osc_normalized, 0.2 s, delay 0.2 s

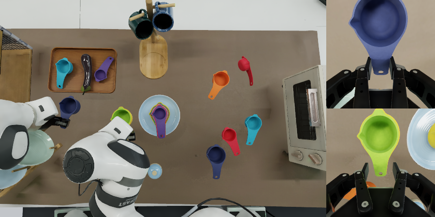R 436 162 80, 15 1 -99, 8 -100 0, 53. L 491 419 48, 0 0 -100, -28 -96 0, 34. Camera 461 -5 753, 11 0 -99, 0 -100 0

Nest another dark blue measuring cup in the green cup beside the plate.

[0.079, -0.171, 0.010, 0.001, 0.003, -0.067, -0.21, -0.014, -0.055, 0.117, 0.006, 0.002, 0.037, 0.99]
